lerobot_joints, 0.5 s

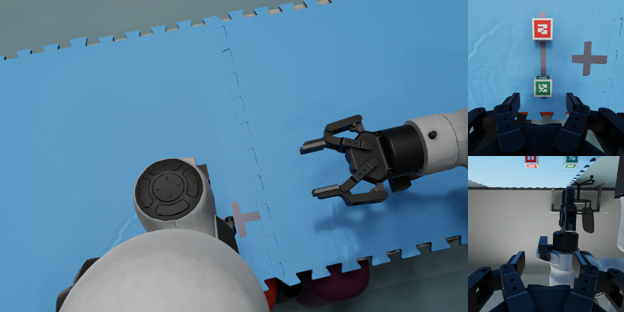R joints -91 69 59 -146 24 131 -4, 370 -109 211, -1 100 0, -100 -1 0, 60. L joints -69 12 33 -161 -37 169 -45, 318 94 112, 0 0 -100, 0 -100 0, 60. Camera 169 61 925, 33 -7 -94, -22 -98 0
{"right_j1.pos": -90.6, "right_j2.pos": 68.7, "right_j3.pos": 59.0, "right_j4.pos": -145.7, "right_j5.pos": 23.8, "right_j6.pos": 131.2, "right_j7.pos": -4.3, "right_grip.pos": 71, "left_j1.pos": -68.5, "left_j2.pos": 12.0, "left_j3.pos": 33.0, "left_j4.pos": -160.9, "left_j5.pos": -36.8, "left_j6.pos": 168.9, "left_j7.pos": -44.6, "left_grip.pos": 71}

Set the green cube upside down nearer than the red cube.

{"right_j1.pos": -90.6, "right_j2.pos": 68.7, "right_j3.pos": 59.0, "right_j4.pos": -145.7, "right_j5.pos": 23.8, "right_j6.pos": 131.2, "right_j7.pos": -4.3, "right_grip.pos": 71, "left_j1.pos": -68.6, "left_j2.pos": 12.2, "left_j3.pos": 33.0, "left_j4.pos": -160.9, "left_j5.pos": -36.8, "left_j6.pos": 168.8, "left_j7.pos": -44.7, "left_grip.pos": 71}
